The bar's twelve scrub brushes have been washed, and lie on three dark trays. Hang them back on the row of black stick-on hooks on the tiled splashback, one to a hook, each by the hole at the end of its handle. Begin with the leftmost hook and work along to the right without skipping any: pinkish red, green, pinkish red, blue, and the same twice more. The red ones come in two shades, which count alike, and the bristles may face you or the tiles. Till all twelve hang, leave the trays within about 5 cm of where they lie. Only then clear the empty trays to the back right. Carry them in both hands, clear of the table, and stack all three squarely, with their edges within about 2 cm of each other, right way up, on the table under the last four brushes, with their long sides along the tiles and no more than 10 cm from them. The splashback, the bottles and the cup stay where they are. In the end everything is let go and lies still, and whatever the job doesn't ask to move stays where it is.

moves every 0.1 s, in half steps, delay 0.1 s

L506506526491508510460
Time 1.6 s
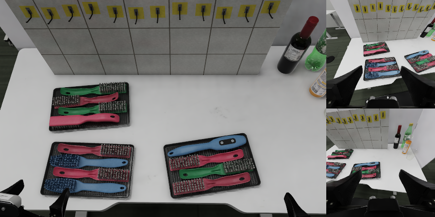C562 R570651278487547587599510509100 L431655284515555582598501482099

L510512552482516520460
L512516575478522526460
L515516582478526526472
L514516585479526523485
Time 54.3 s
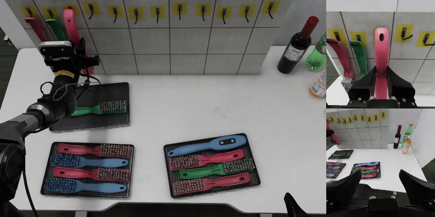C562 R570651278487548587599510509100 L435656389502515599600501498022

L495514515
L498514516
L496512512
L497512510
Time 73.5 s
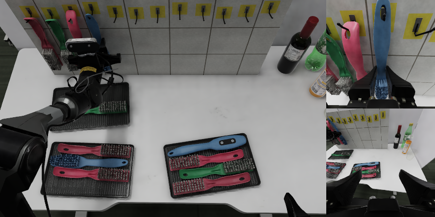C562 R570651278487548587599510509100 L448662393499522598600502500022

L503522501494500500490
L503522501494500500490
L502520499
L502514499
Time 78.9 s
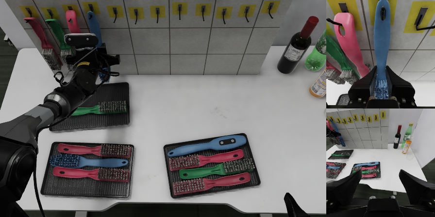C562 R570651278487548587599510509100 L448664389502542591600502497022

L497510510
L498506505
L497504503
L499504503
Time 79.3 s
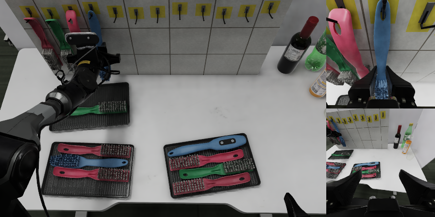C562 R570651278487548587599510509100 L448665391502542591600502497022

L498504501
L498506501
L498506501
L498504501
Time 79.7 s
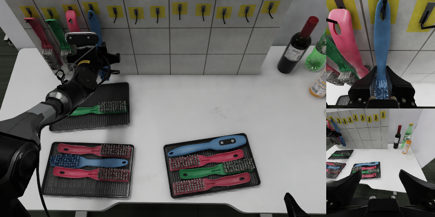C562 R570651278487548587599510509100 L448665391501542591600503497022

hold
hold
hold
L500500500502500499517
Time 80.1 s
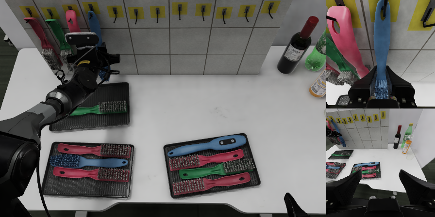C562 R570651278487548587599510509100 L448665391501542591600503497022

L500500500500500500517
L500500500500500500513
hold
hold
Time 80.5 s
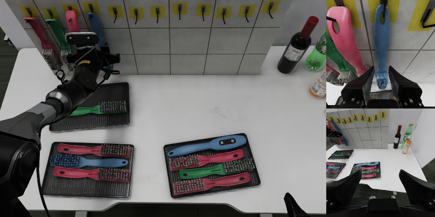C562 R570651278487548587599510509100 L448665391502542591600502497037

hold
hold
L499500477
L499500455
L494508431497498493500
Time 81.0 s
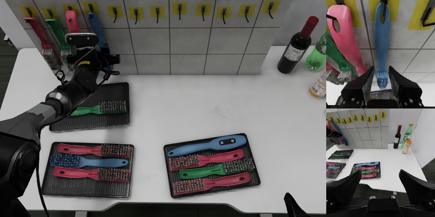C562 R570651278487548587599510509100 L447666390501543590600503497037

L491508422497496486500
L487518428488494475500
L484528438482492466500
L483534446476490462500
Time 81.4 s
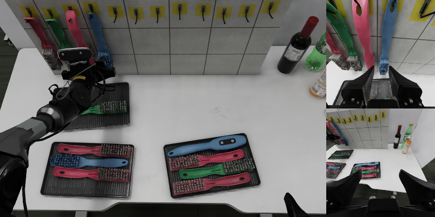C562 R570651278487548587599510509100 L445668378502547588600494501037

L478540451471488460500
L481538452469486461500
L483536451469484461500
L489532451469484461500
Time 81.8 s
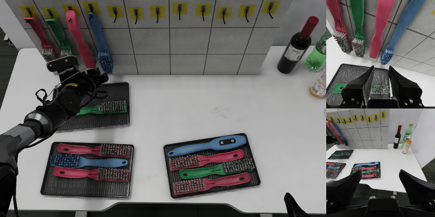C562 R570651278487548587599510509100 L442674371507558581596473511037

L491530450467484461500
L495528448467482461500
L496526446466482462500
L496526446465480466500
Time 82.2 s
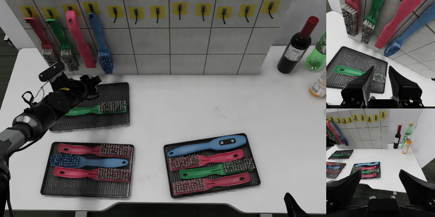C562 R570651278487547587599510509100 L440678364513569571586456526037

L495528444464480469500
L493528445464478473500
L491528444463478476500
L491530444461474479500
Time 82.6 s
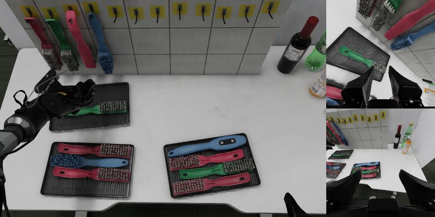C562 R570651278487547587599510509100 L439682357518579559573450545037

L489528444463472482500
L491526445463470487500
L491522445464468491500
L494520446464468495500
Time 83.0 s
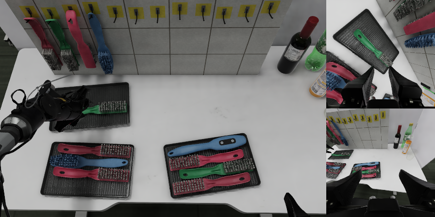C562 R570651278487547587599510509100 L437687348517588544560455567037

L496520448464466497500
L501518448465466499500
L502520445466466501500
L501524444465464503500
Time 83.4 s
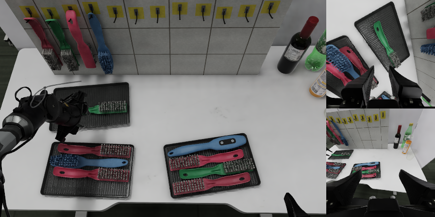C562 R570651278487547587599510509100 L436689340512595529543468584037

L501526444465464503500
L501528442464464506500
L500530440464464506500
L499532442466466507500
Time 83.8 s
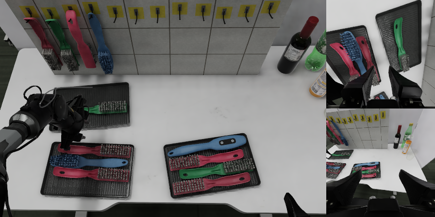C562 R570651278487547587599510509100 L436693333506599515525484596037

L499532449471470507500
L498530456477478507500
L499522466483486505500
L498524473487494505500
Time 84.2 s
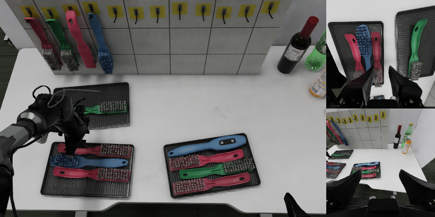C562 R570651278487547587599510509100 L436696327502600503509496600037

L497526477491498504500
L498528479491500504500
L500528483494500502500
L499528487
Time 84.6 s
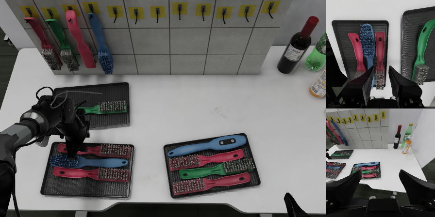C562 R570651278487547587599510509100 L436699325501600499507500600037

L500528489
L500524489
L499518487
L499512487
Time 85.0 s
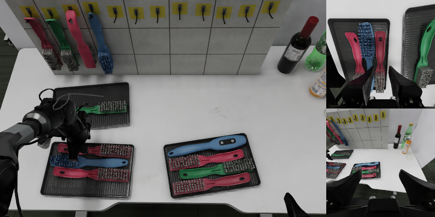C562 R570651278487547587599510509100 L436701325501600500506500600037

L499510487
L500510489
L499510487
L500508489
L500504494
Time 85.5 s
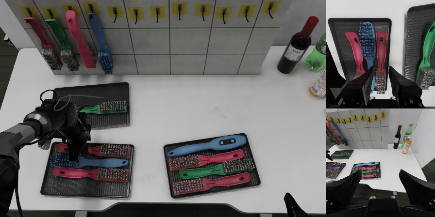C562 R570651278487547587599510509100 L435702324501600499506501600037

hold
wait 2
L503510501498500501492
L505518502498500501492
L506522504500500500495
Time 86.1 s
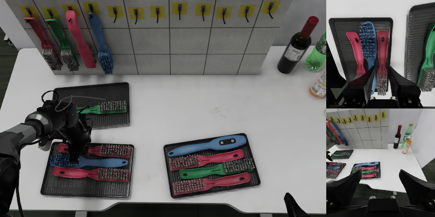C562 R570651278487547587599510509100 L436704324500600497507503600032

L504514505
L501510504
L501510502
L500514500
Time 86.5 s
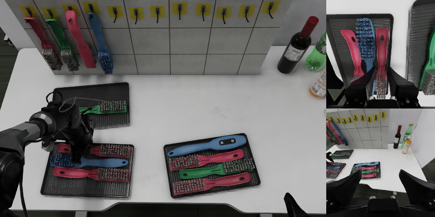C562 R570651278487547587599510509100 L436706324500600497507502600030

L500516500
L500516500
L501510502
hold
